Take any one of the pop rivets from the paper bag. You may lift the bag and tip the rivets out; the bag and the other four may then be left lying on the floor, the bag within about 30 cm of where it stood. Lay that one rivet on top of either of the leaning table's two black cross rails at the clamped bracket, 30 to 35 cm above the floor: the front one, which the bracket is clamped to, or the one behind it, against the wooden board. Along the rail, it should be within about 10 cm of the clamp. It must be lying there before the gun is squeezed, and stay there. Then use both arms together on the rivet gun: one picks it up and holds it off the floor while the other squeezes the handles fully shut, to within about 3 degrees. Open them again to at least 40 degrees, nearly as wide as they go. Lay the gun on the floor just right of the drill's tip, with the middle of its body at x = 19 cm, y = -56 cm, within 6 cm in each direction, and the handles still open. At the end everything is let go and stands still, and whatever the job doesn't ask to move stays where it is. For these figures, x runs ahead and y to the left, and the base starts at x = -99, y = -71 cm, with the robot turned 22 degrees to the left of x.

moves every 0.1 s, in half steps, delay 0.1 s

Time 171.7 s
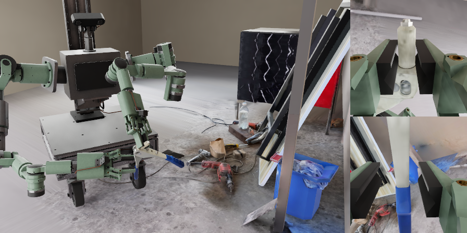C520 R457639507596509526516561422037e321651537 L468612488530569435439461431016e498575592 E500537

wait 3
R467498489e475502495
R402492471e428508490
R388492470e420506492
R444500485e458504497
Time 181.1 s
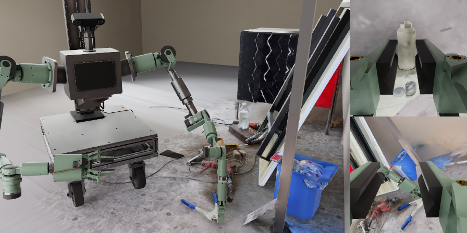C520 R439638501596509525515561422037e309652536 L552750565499596472488472405016e535647660 E500537

L500506500
L500508500501500503490
L499508502
L500506500501498503490
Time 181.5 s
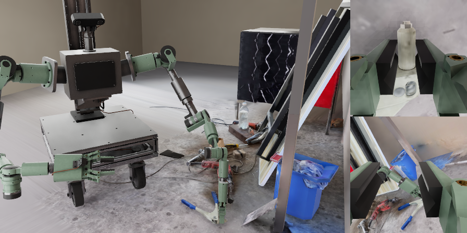C520 R439638501596509525515561422037e309652536 L552751565498596472488472405016e535647659 E500537

L498504499
hold
hold
hold
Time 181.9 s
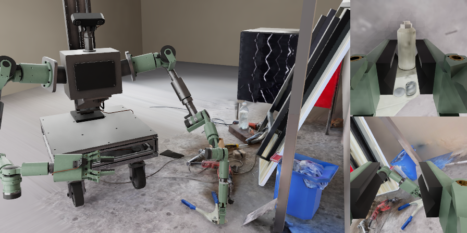C520 R439638501596509525515561422037e309652536 L553752565497596473488472405016e534647658 E500537

L499500502500500500518
L499500502500500500518
L500500500500500500516
L500500500500500500505
hold
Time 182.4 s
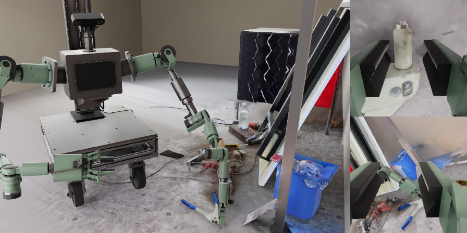C520 R439638501596509525515561422037e309652536 L553752564497596472488472405032e535647658 E500537

hold
hold
L501454514
L500410530
L497402539
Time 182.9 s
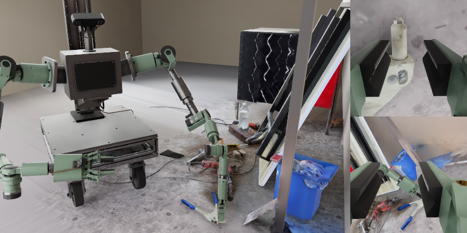C520 R439638501596509525515561422037e309652536 L551741565497596471489471405032e538646663 E500537

L491402541
L489402542
L486402542
L483402539
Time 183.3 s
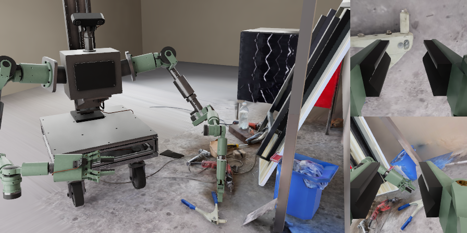C520 R439638501596509525515561422037e309652536 L549719574497596471489471405032e544643674 E500537

L485402540
L492446523
L499490506
hold
